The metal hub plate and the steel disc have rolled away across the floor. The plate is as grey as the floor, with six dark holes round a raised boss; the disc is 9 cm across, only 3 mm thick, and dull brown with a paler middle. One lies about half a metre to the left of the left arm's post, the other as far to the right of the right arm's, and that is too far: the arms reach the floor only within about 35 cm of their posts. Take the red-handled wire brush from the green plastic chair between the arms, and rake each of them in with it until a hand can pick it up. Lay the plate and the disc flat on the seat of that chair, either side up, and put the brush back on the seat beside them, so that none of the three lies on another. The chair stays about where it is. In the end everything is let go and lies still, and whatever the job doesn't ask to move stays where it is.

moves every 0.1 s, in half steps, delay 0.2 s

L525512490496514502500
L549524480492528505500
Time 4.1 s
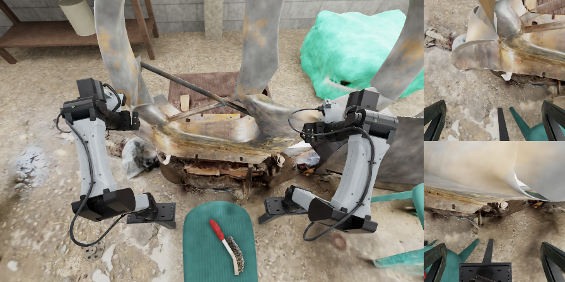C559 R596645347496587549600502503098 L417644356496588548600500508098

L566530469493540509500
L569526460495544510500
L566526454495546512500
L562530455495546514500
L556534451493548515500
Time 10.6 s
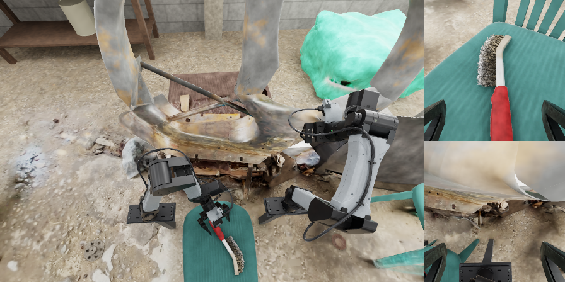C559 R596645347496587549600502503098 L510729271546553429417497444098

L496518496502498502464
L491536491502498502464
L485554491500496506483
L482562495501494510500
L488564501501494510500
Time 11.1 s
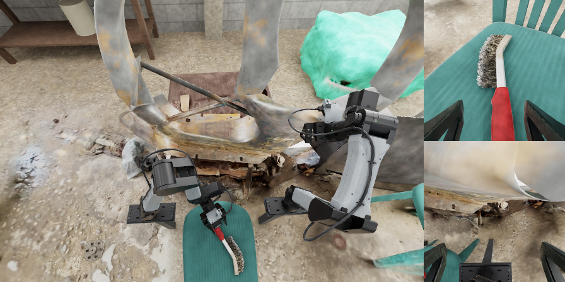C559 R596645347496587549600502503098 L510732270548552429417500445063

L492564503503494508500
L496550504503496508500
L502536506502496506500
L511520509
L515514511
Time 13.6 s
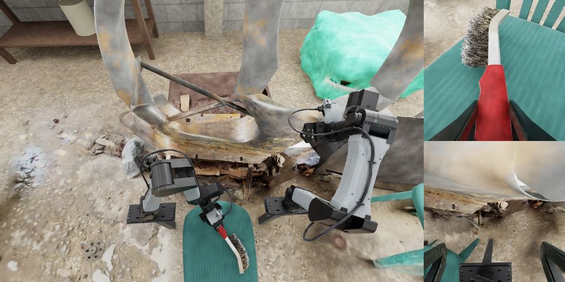C559 R596645347496587549600502503098 L510732271547557433419498441031

L495488492496504496490
L498492494
L498496496
hold
hold
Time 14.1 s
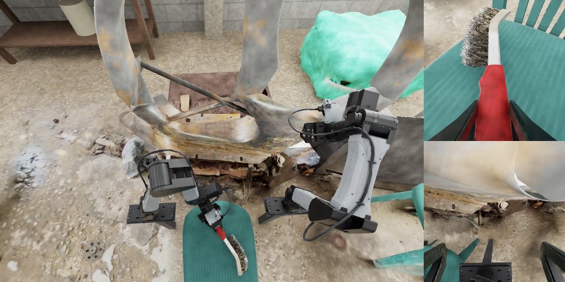C559 R596645347496587549600502503098 L509731270547555431418497442031

hold
hold
L508490523508490505490
L514480547517482511490
L524468574527476510490
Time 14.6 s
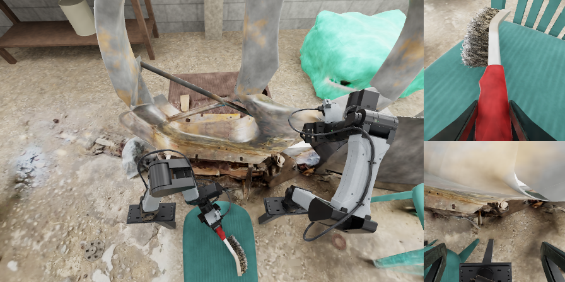C559 R596645347496587549600502503098 L507730269546555430418495443031

L534464594535472509490
L533460606539472507490
L525458606541472507490
L513456603539474509490
L504454602539476509490
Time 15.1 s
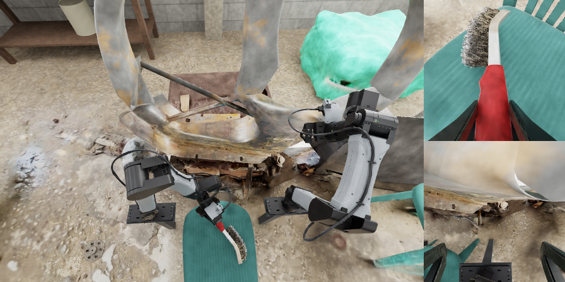C559 R596645347496587549600502503098 L506724279545568442426492433031

L489444605541474513490
L475436608543474514490
L457426608546472518490
L443422611548472520490
L442432601544474518490
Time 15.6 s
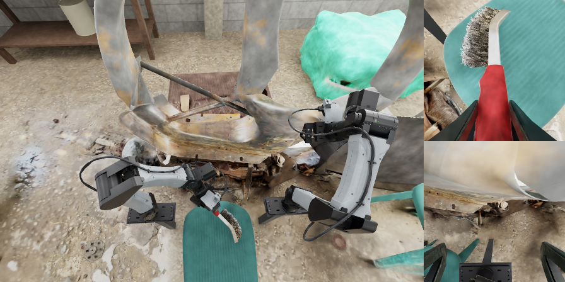C559 R596645347496587549600502503098 L499714293541583462437495422031

L445442591539476515490
L444450581533478515490
L463462565527484512490
L461464563527482510490
L449462560525478514490
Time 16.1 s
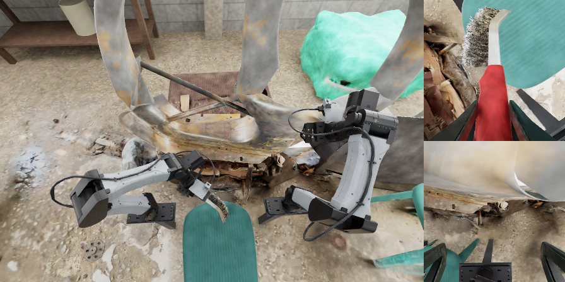C559 R596645347496587549600502503098 L484702305533593483450502414031

L433454564525474516490
L457460560523482512490
L452462556523480512490
L438464549519476514490
L422458551521472516490
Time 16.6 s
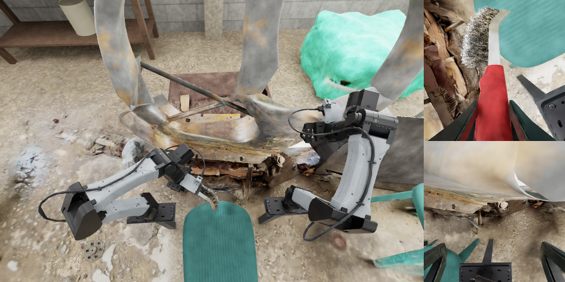C559 R596645347496587549600502503098 L474697310527596493459505409031

L446464549521480512490
L441466545519478514490
L429468540516472519490
L421466539516470519490
L417464537516466519490
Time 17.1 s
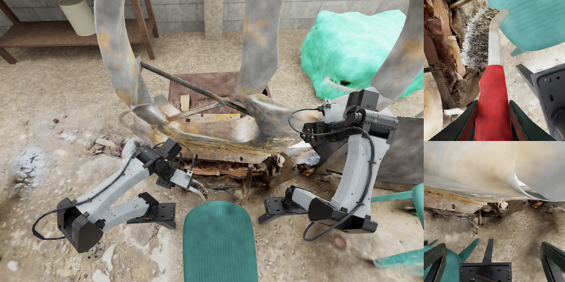C559 R596645347496587549600502503098 L460692314520598501475506403031

L410464531514464521490
L424470528514470519490
L420472523512466519490
L411472515510460519490
L429476516507470517490
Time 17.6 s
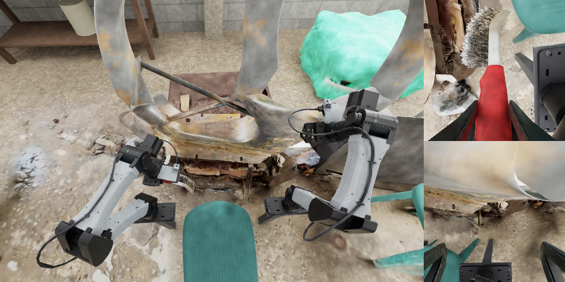C559 R596645347496587549600502503098 L446688316512599508498509400031

L431476512507470517490
L424476506503464518490
L412476499503454518490
L411478497503452518490
L413482491501452516490
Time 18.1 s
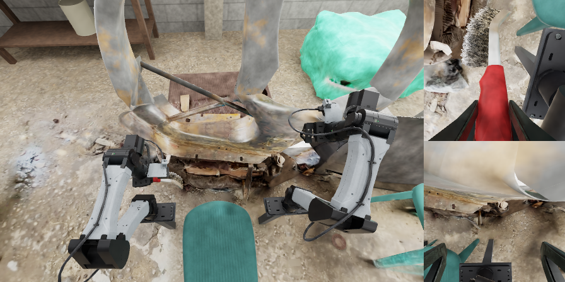C559 R596645347496587549600502503098 L433687315505599511525509404031

L417484487499454516490
L418484483499454514490
L420486480497454514490
L422488478497452512490
L424490474495452512490
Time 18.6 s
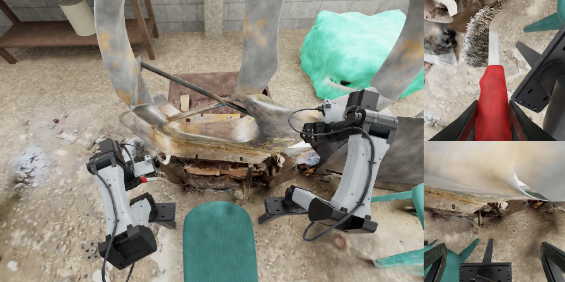C559 R596645347496587549600502503098 L421686312499599512554510417031

L424492474495452512490
L421496472495452512490
L423498468495450510490
L425502466493448509490
L427508464493448507490
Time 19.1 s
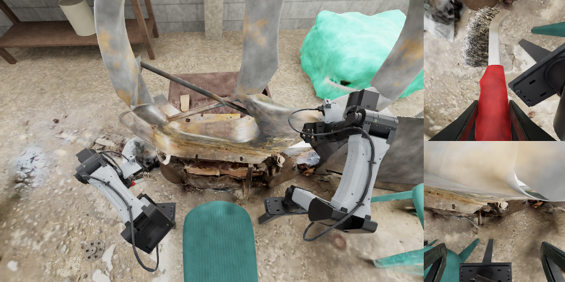C559 R596645347496587549600502503098 L410687307493599511579512440031

L428512460493446507490
L430516456492444505490
L434522453492444503490
L436528453494442500490
L440534453494440500490
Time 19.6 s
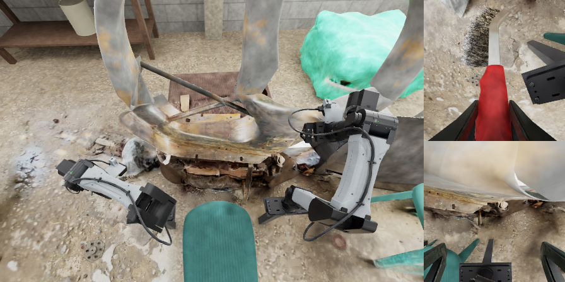C559 R596645347496587549600502503098 L396689302486599510595516472031

L440536453496440500490
L442540455496440498490
L442544457498438498490
L445548460498438500490
L445552464500436500490
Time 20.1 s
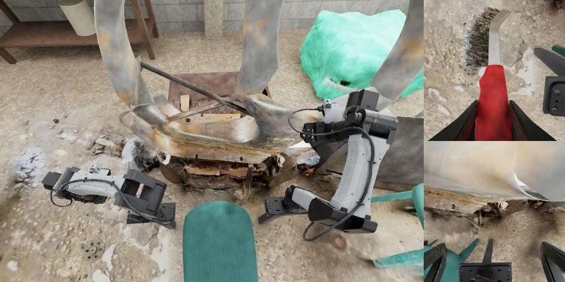C559 R596645347496587549600502503098 L384696297483598508598517505031

L445558466500436498490
L445562470502434498490
L448566474504434498490
L452568476504432500490
L452570476504432500490
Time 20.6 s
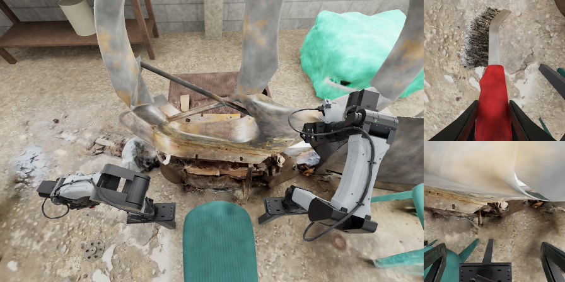C559 R596645347496587549600502503098 L371707295478597507591518538031

L454572476506432498490
L454572474506432498490
L454574474504432498490
L452576474504432500490
L452580472504432500490
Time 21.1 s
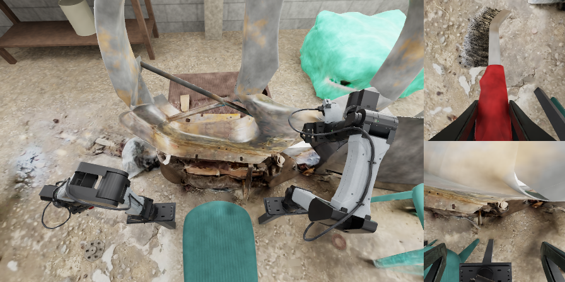C559 R596645347496587549600502503098 L361719296474596507574515565031

L454580472504432500490
L467560471500446498490
L463558471498448500490
L448558472498448506490
L446554472498454506490
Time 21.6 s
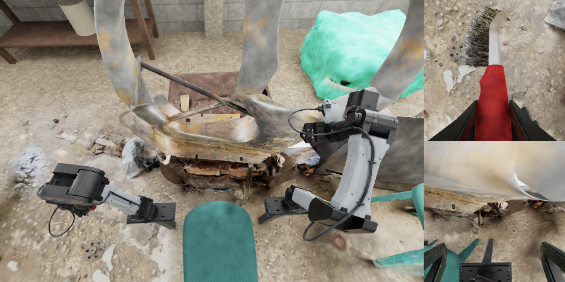C559 R596645347496587549600502503098 L353734296472596506548509587031

L444558473497454506490
L434560473497452510490
L432564474497452508490
L439572471497452506490
L439574471495454508490
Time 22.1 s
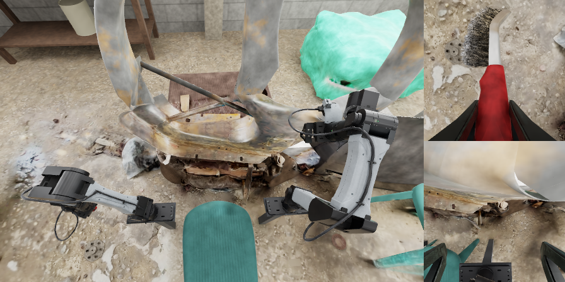C559 R596645347496587549600502503098 L346746296469595504529505596031

L439578471495454510490
L456556472493464507490
L460560473493464507490
L456566476493464511490
L454582476493462511490
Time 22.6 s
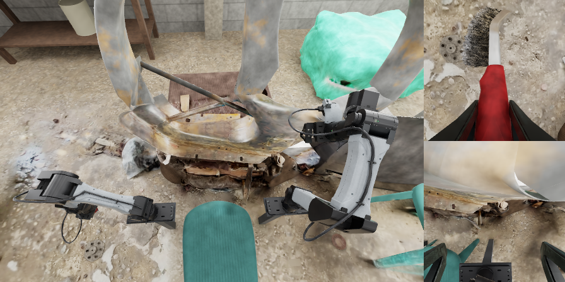C559 R596645347496587549600502503098 L338761295467595501508502600031

L472564474491468507490
L476566474491468507490
L472572474491466511490
L470582474493464511490
L486570473493468507490
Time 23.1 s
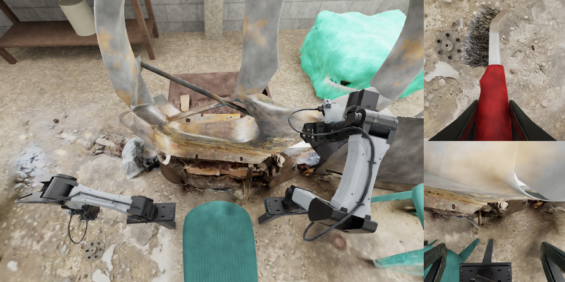C559 R596645347496587549600502503098 L333775296463593498493499600031

L490560471491470507490
L484550473491472509490
L486548473491474509490
L492542473489476507490
L494538472489478507490
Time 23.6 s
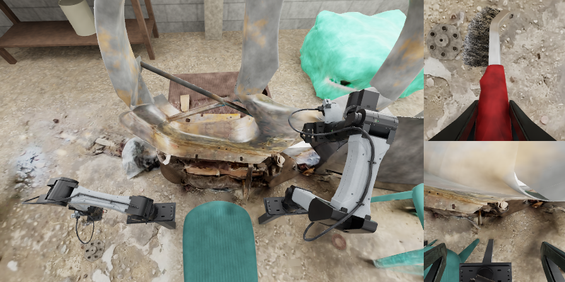C559 R596645347496587549600502503098 L333787295463593496482497598031

L490532473489480507490
L488528473489482507490
L490526473489484507490
L490526473489484507490
L492528473489484507490
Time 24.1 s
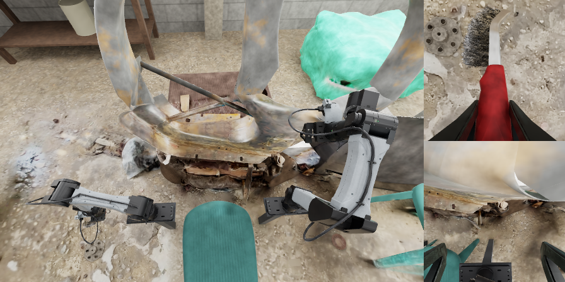C559 R596645347496587549600502503098 L333791295462592495476496597031

L492524473487484507490
L492518473486486505490
L492512473486486505490
L490510473486488505490
L492510475486488505490
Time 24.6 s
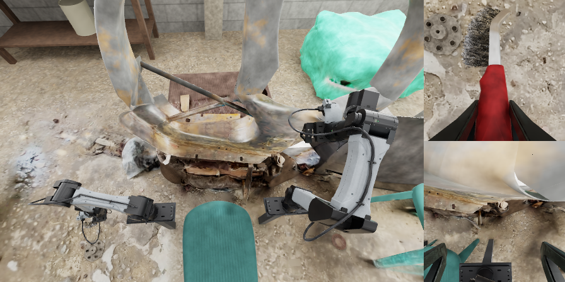C559 R596645347496587549600502503098 L333794295462592494474495597031

L492510475486488505490
L494508476488490505490
L496504480490492503490
L497502486494496502490
L497500492
